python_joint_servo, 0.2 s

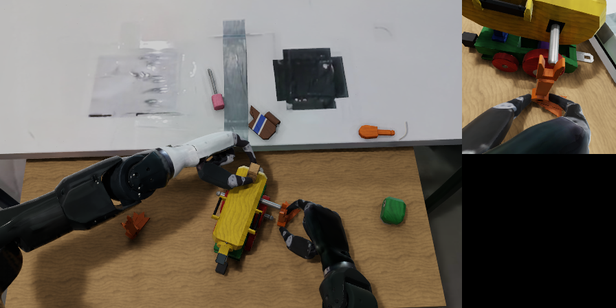R joints -4 5 -3 -4 -59 5 27, 421 -108 -39, 26 64 -72, 96 -21 16, 24, tips 0 103 169, 1 146 186, -13 98 116, -31 103 119, -51 105 116. L joints -58 34 -67 8 -29 18 -2, 468 -41 84, -28 -89 -36, 95 -30 0, 20, tips 37 94 173, 37 133 183, 37 94 119, 53 96 115, 70 102 112. Camera 126 -17 905, 42 2 -91, 4 -100 0
right.servo_j([-0.071, 0.094, -0.047, -0.073, -1.023, 0.090, 0.470])
right.gripper.move(0.024)
right.move_thumb(0.000, 0.103, 0.169)
right.move_index(0.001, 0.146, 0.186)
right.move_middle(-0.013, 0.098, 0.116)
right.move_ring(-0.031, 0.103, 0.119)
right.move_little(-0.051, 0.105, 0.116)
left.servo_j([-1.009, 0.594, -1.163, 0.146, -0.513, 0.315, -0.041])
left.gripper.move(0.020)
left.move_thumb(0.037, 0.094, 0.173)
left.move_index(0.037, 0.133, 0.183)
left.move_middle(0.037, 0.094, 0.119)
left.move_ring(0.053, 0.096, 0.115)
left.move_little(0.070, 0.102, 0.112)

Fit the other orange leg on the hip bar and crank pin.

right.servo_j([-0.077, 0.109, -0.040, -0.066, -1.031, 0.097, 0.462])
right.gripper.move(0.000)
left.servo_j([-1.008, 0.593, -1.164, 0.146, -0.513, 0.315, -0.041])
left.gripper.move(0.000)
left.move_little(0.070, 0.102, 0.111)
